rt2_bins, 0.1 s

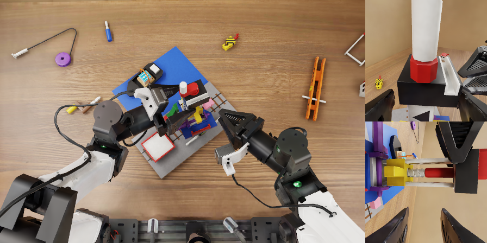R 265 -72 190, 68 70 -21, 20 9 98, 34. L 300 22 220, 42 -91 -2, -91 -42 6, 62. Camera 29 21 890, 31 1 -95, -1 -100 -1

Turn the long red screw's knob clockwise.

0 128 128 128 128 128 128 159 128 127 128 128 127 128 82
